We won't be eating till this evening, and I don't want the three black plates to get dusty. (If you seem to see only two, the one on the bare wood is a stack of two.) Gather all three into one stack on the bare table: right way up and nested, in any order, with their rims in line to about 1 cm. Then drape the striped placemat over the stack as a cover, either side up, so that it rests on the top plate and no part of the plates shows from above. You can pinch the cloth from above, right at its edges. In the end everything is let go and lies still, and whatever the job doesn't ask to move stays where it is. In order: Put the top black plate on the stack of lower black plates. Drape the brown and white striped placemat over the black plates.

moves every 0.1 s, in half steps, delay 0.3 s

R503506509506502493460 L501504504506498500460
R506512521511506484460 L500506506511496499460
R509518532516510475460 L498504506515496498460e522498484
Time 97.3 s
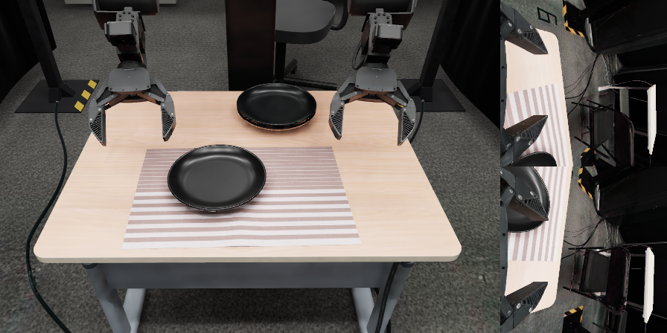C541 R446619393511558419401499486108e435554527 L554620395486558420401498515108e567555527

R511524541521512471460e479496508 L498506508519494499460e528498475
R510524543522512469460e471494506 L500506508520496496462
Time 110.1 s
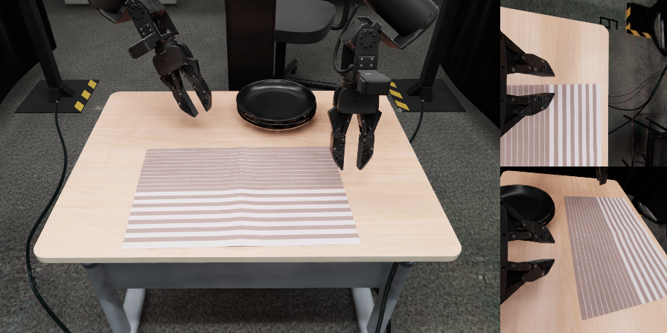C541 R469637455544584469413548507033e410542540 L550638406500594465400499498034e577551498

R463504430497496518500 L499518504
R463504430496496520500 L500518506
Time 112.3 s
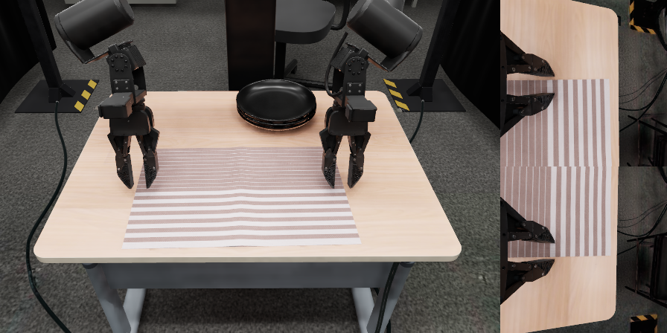C541 R441649404502594466400501497033e419547494 L547650406500594465400500499034e576550493

R496502499 L509504505
L509504505e516494496
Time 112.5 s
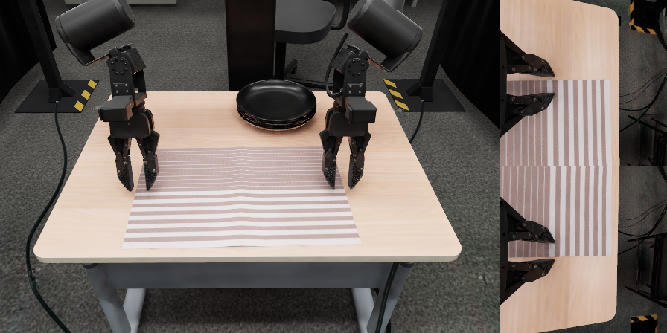C541 R440650404502594466400501497033e420547493 L547651406500594465400500499034e576550493

L511502503e516494496
L510502501
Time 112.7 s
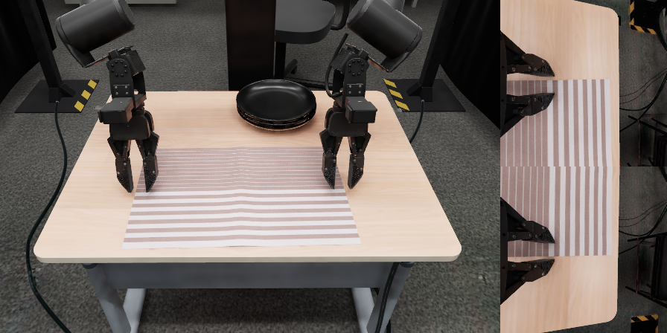C541 R440651404502594466400501497033e420547493 L547651406500594465400499499034e576550493

hold
hold
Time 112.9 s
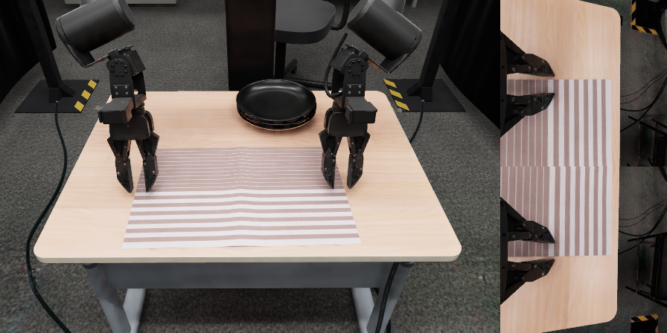C541 R440651404502594466400501497033e420547493 L548651407500594466400500498034e577549493

hold
hold
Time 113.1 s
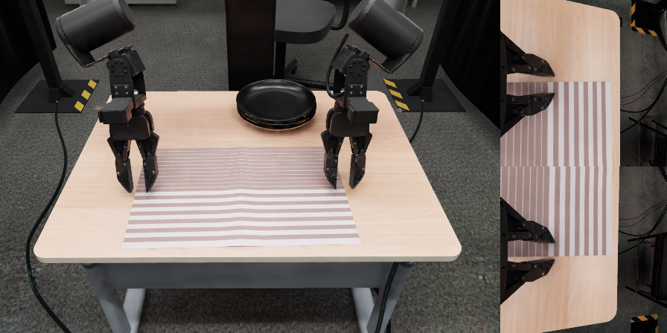C541 R440651404502594466400501497033e420547493 L548651407501594466400500498034e577549493

hold
hold
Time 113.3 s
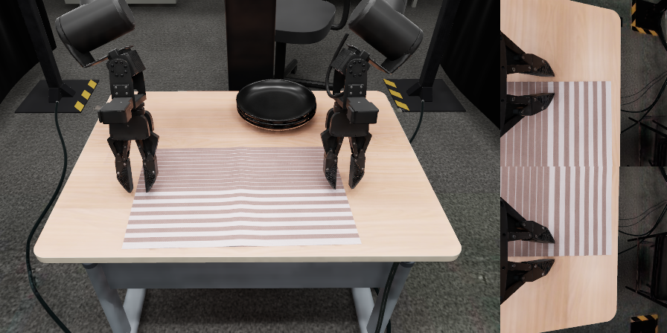C541 R440651404502594466400501497033e420547493 L548651407501594466400500498034e577549493

hold
hold
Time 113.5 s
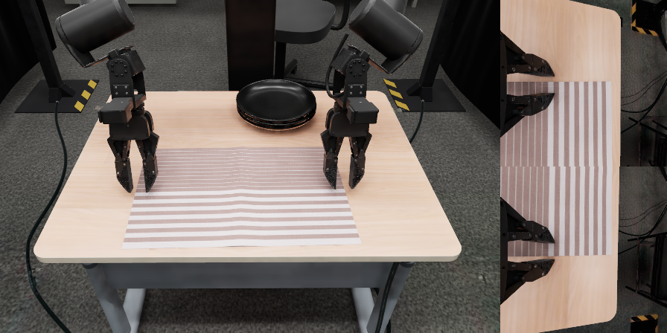C541 R440651404502594466400501497033e420547493 L548651407501594466400500498034e577549493

R500500500501500502467 L500500500500500500466
R502500501501500502467 L500500500500500500466
R504500499500500500476 L500498500500500500475
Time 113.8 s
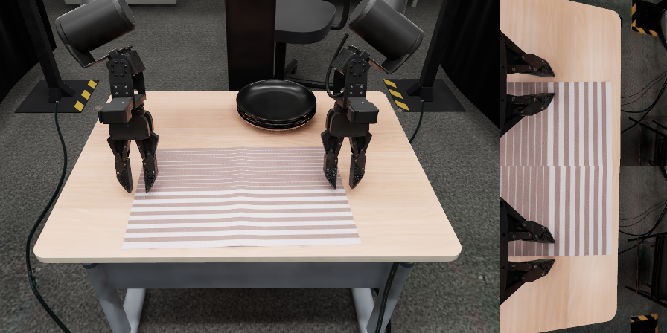C541 R440651404502594466400501497033e420547492 L548651407501594466400500498034e577549492

R502500501500500500492 L500498500500500500492
R502494501500500500492 L498492499499500502492
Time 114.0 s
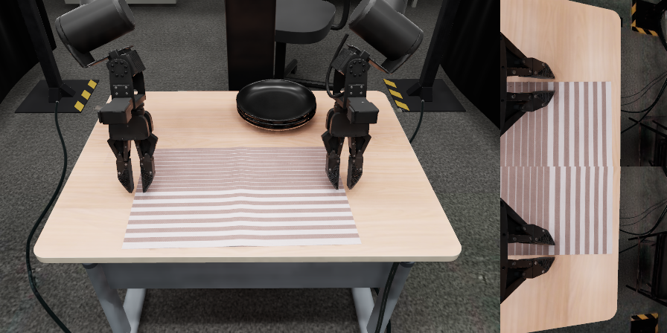C541 R440651404501594466400500497017e420547492 L548651407501594466400500498017e577549492

R502490501500500500492 L498488499499500502492
R506454502 L493452502
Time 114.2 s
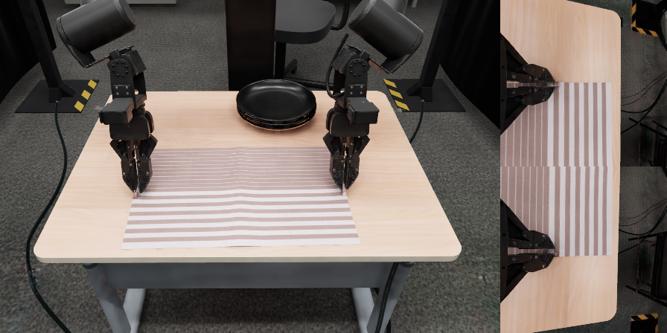C541 R440651404501594466400500497009e420547492 L549651407501594466400500497009e578549493

R510420503 L487420502
R510394501 L488396498
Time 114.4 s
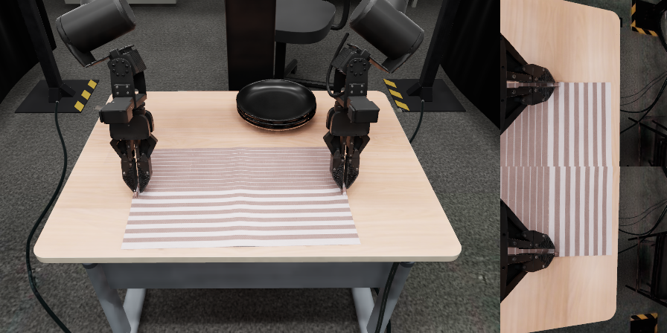C541 R440650404501594466400500497009e420547492 L549650407501594466400500497009e578549493

R507388506 L498390506
R502386509 L505386510
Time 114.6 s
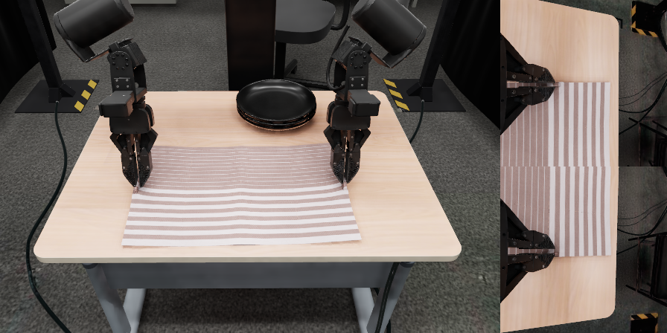C541 R441642404501594467400500497009e418547494 L547642408501594466400500497009e580549495

R502386509 L507384511
R501430504 L505430504
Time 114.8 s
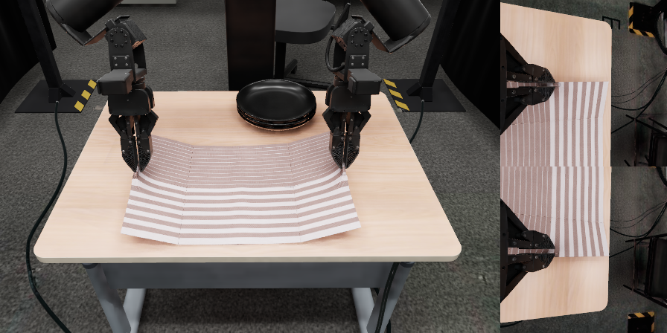C541 R442631405501594467400500496009e417547496 L546631409500594466400499498009e581549497

R499476498e493498502 L501476496
Re489496501
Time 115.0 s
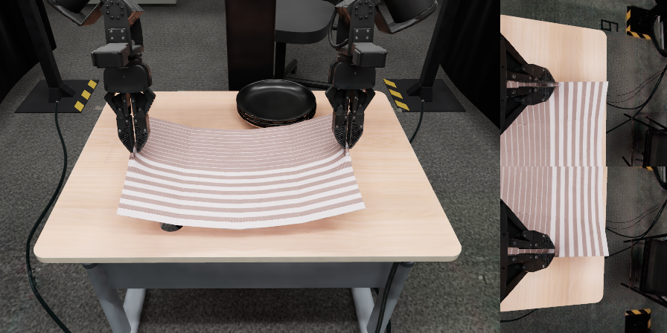C541 R443623407501594467400500496009e418548497 L547623410501594466400500498009e582549498

R496502501
hold
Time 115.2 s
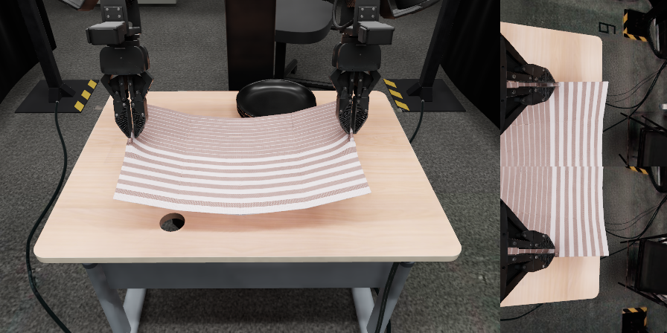C541 R443616407502594466400501497009e418548498 L548617410500594465400499498009e582549499

hold
hold
